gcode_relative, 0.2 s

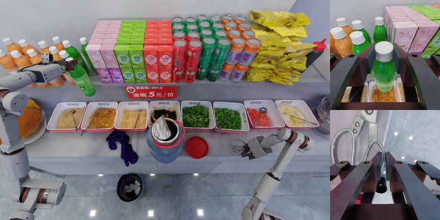R 638 -466 60, 6 1 -100, -96 -26 -6, 7. L 901 358 473, 90 -10 -43, -11 -99 0, 28. Base. Camera 395 -39 882, 54 1 -84, 0 -100 -1

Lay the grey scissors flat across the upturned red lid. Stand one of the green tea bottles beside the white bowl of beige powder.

T1 G91 G1 X0.7 Y13.9 Z0.8 A0.0 B0.0 C1.6 S0.0
T2 G91 G1 X-19.8 Y9.0 Z-7.2 A-0.2 B-0.1 C-1.4 S0.3
